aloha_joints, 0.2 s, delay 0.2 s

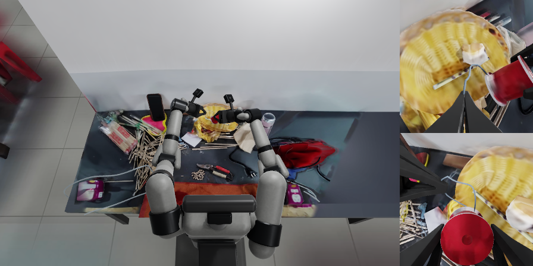R joints -21 14 -12 -95 47 68 -5, 572 -50 145, 44 60 -67, 40 -80 -45, 48. L joints -31 -1 -5 -72 -17 60 -68, 607 25 131, 19 -71 -68, -67 -60 44, 0. Camera -145 35 1221, 50 1 -87, -1 -100 -2
[-0.536, -0.024, -0.096, -1.251, -0.298, 1.044, -1.194, 0.00, -0.369, 0.252, -0.211, -1.660, 0.827, 1.179, -0.087, 0.54]

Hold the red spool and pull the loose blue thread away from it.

[-0.558, 0.010, -0.091, -1.256, -0.287, 1.061, -1.222, 0.00, -0.368, 0.264, -0.212, -1.650, 0.810, 1.169, -0.086, 0.41]
